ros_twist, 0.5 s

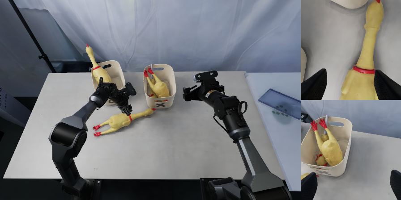R 366 -207 327, 77 21 -60, 26 -97 0, 99. L 396 120 127, 19 -23 -95, -87 -49 -6, 59. Camera -85 -30 929, 54 3 -84, 1 -100 -2

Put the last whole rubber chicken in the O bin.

right_twist: {linear: {x: 0.000, y: 0.000, z: 0.000}, angular: {x: 0.00, y: 0.00, z: 0.00}}
right_gripper: {position: 0.100}
left_twist: {linear: {x: -0.019, y: -0.015, z: -0.024}, angular: {x: 0.00, y: 0.07, z: -0.17}}
left_gripper: {position: 0.060}
